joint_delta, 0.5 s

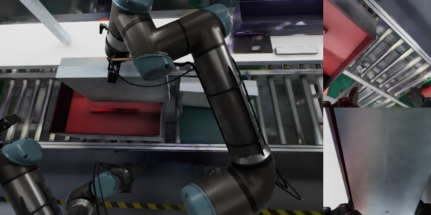R joints 116 -75 50 -78 -64 300, 447 196 542, -2 48 -87, -100 1 2, 86. L joints 120 -121 107 -106 -84 -10, 249 629 461, 39 34 -86, -66 75 0, 88. Camera 156 -27 1037, 28 7 -96, 2 -100 -7

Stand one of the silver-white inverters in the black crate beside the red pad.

R532552427494495534459
